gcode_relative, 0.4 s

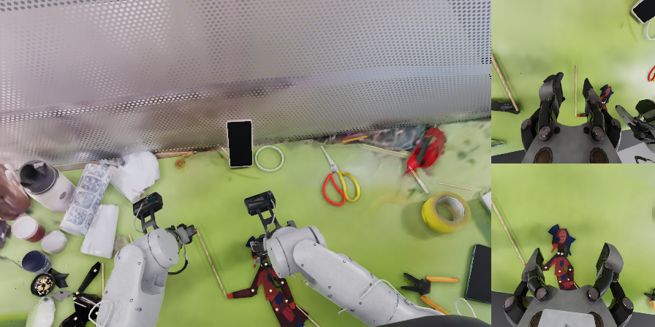R 429 -32 75, 37 8 -93, 21 -98 0, 104. L 471 186 85, 42 -19 -89, 26 -91 31, 34. Camera 193 71 1009, 44 -6 -90, -15 -99 0

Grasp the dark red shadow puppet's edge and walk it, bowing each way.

T1 G91 G1 X-0.2 Y-57.6 Z50.3 A2.1 B-9.7 C-0.1 S105.4
T2 G91 G1 X-12.1 Y44.9 Z51.0 A2.1 B-9.1 C3.0 S34.5
